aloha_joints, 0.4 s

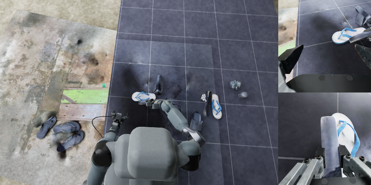R joints -49 65 -14 75 -27 3 -40, 426 -9 74, 25 60 -76, 92 9 38, 21. L joints 114 -73 -28 -122 -5 10 -1, 306 202 238, 84 -14 -53, -20 -98 -7, 101. Camera 70 49 1541, 30 1 -95, 5 -100 1
[1.993, -1.274, -0.484, -2.121, -0.091, 0.177, -0.020, 1.00, -0.861, 1.133, -0.237, 1.302, -0.469, 0.045, -0.699, 0.21]

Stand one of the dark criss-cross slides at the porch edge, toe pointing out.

[1.921, -1.177, -0.328, -2.001, 0.156, -0.123, -0.065, 1.00, -0.968, 1.064, -0.095, 1.552, -0.314, -0.060, -0.682, 0.00]
